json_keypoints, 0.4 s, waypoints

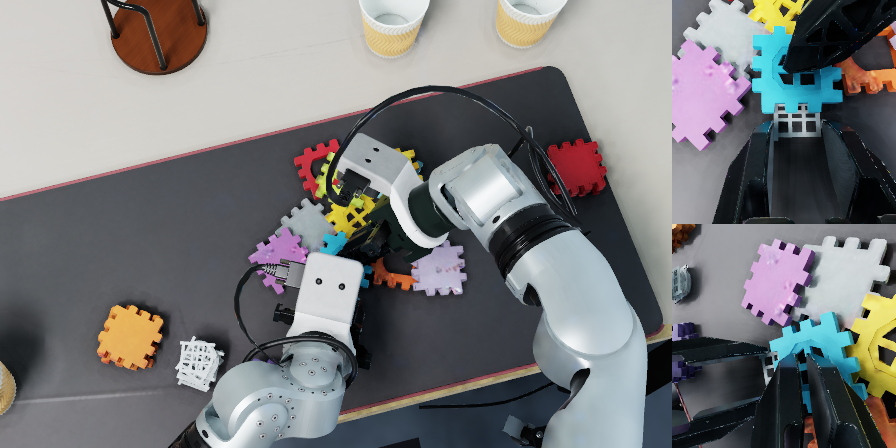R 328 -64 27, -3 70 -72, 67 -52 -53, 6. L 289 -44 14, 63 -28 -73, -42 -91 -1, 29. Camera 58 1 929, 32 -6 -95, -19 -98 0
{"right": {"points": [331.0, -147.4, 113.3, 319.1, -57.0, 34.1, 336.3, -70.6, 20.3]}, "left": {"points": [213.9, -10.7, 101.0, 278.9, -66.6, 13.7, 299.1, -22.3, 14.0]}}

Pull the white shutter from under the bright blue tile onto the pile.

{"right": {"points": [328.8, -148.4, 109.5, 316.5, -59.8, 28.4, 333.7, -74.1, 14.5]}, "left": {"points": [214.4, -10.3, 99.7, 280.5, -62.3, 11.6, 297.8, -24.4, 12.1]}}
